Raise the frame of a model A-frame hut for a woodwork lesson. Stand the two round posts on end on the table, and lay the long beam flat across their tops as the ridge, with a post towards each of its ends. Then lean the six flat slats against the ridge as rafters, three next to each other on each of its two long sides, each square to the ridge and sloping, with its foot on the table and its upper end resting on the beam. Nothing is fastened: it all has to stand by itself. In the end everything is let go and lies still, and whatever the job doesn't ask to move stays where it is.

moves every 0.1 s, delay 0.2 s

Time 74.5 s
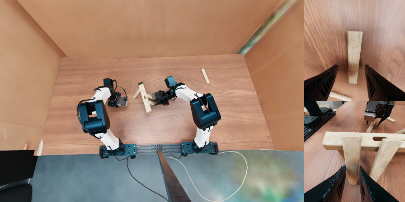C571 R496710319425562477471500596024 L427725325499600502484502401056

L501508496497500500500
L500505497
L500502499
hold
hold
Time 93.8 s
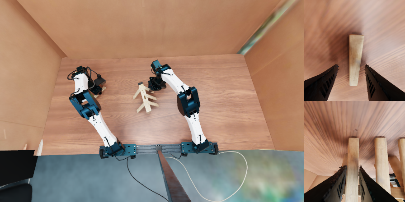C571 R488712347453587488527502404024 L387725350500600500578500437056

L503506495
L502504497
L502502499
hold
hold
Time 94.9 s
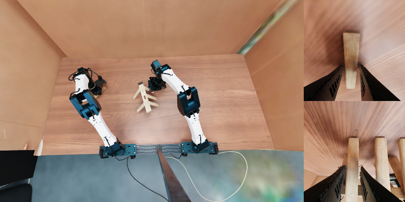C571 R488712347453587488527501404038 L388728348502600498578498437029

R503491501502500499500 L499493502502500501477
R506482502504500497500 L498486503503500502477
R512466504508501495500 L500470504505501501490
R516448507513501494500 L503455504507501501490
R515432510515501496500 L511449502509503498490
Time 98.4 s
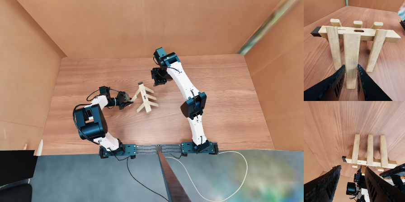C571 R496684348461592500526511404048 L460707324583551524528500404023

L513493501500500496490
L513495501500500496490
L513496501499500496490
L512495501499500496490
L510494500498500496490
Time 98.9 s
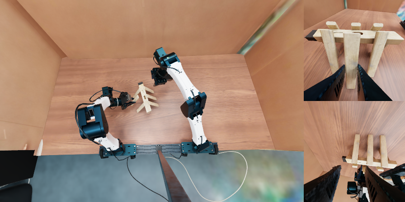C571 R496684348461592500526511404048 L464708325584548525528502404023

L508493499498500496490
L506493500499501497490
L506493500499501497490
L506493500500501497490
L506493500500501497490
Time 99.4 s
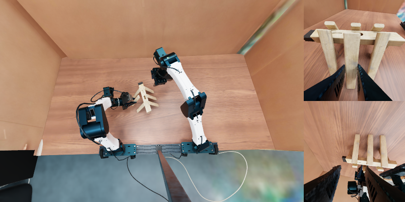C571 R496684348461592500526511404048 L465709325584548525528501404023

L505493501
L503494501
L501495501
L500496502
L500497502
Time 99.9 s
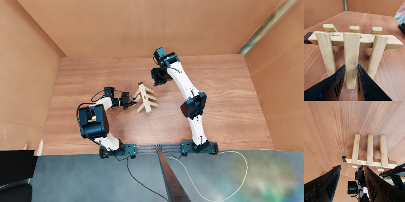C571 R496684348461592500526511404048 L466708324586546524527500404023

L499497502
L499497502
L499497502
L499497502
L499498502
L499499502
L499499502
hold
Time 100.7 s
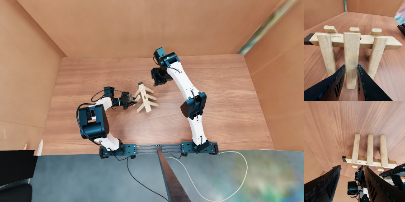C571 R496684348461592500526511404048 L466707325586545524527500404024

hold
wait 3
L503504501
L505506501
L507509499498501500490
L508511496496500500490
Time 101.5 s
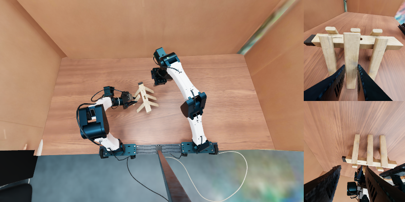C571 R496684348461592500526511404048 L466707325586545525527501404024

L508514496495500500490
L508517495494499499490
L507519493493499499490
L505520490491499499490
L504520488490499500490
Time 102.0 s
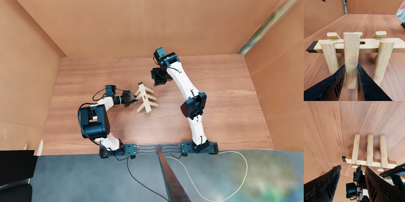C571 R496684348461592500526511404048 L469706328586544527526508404024

L503518489491499500490
L502518489492499500490
L502518490492499500490
L502518489492499500490
L501514492494499500490
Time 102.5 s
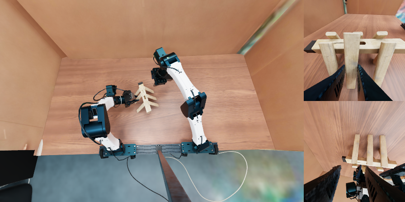C571 R496684348461592500526511404048 L469707328586544526526506404024

L500508496497500501490
L500504499
L500502499
hold
hold
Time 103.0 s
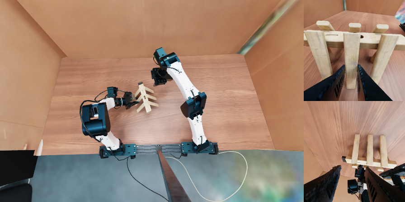C571 R496684348461592500526511404048 L470711326586546524527500404024

hold
L500500500500500500526
L500500500500500500526
L500500500500500500520
hold
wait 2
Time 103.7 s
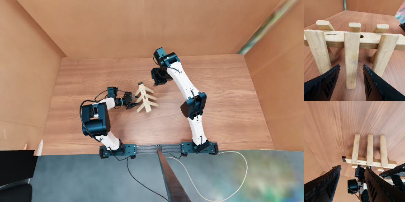C571 R496684348461592500526511404048 L470711326586546524527500404048

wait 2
L500492499501500500500
L500483498503500500500
L501465497507500501500
L501448497512500501500
L494437496513500501500
L488437494510500501500
L482445499510500501500
L476449508514500501500
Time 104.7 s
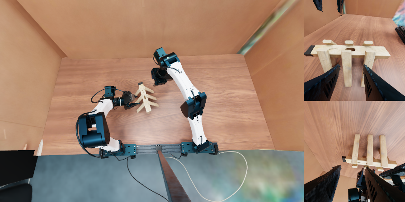C571 R496684348461592500526511404048 L470698321586546523526500404048

L482464509514500501500
L490476509514501501500
L495481507511501500500
L496482507509500499500
L495482508508500499500
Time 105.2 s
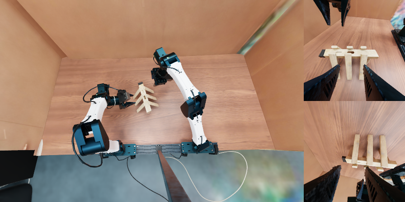C571 R496684348461592500526511404048 L465688320585547525526504404048

L495482508508499499500
L497485506507499499500
L499491503504500499500
L499496502
L499499502
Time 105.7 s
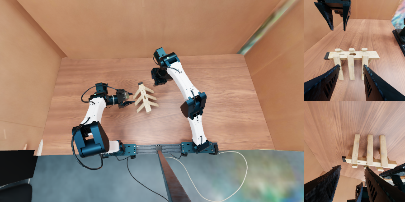C571 R496684348461592500526511404049 L465684321585545527526509404048

hold
hold
hold
hold
hold
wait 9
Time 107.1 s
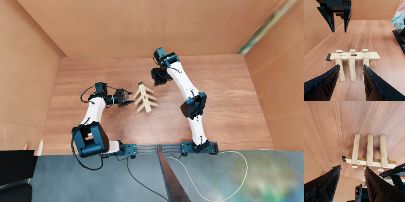C571 R496684348461592500526511404049 L464683322586544528526511404048

hold
hold
hold
hold
hold
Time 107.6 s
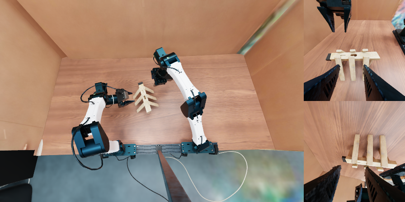C571 R496684348461592500526511404049 L464683322586544528526511404048

hold
hold
hold
hold
hold
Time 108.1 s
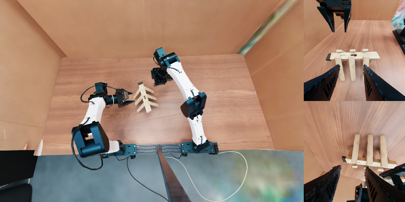C571 R496684348461592500526511404049 L464683322586544528526511404048

done
